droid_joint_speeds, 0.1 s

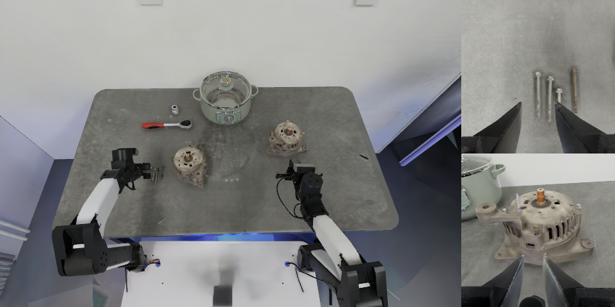R joints 8 57 20 20 3 7, 341 -267 152, 94 7 -33, 4 -99 -10, 17. L joints 5 76 46 -25 3 2, 334 322 88, 53 -1 -85, 3 -100 3, 29. Camera -107 -16 979, 50 -1 -86, 0 -100 1

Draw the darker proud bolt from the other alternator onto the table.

[0.02, 0.60, 0.50, -0.06, 0.09, -0.14, 0.81, 0.10, -0.74, -0.26, -0.17, 0.04, 0.05, 0.55]
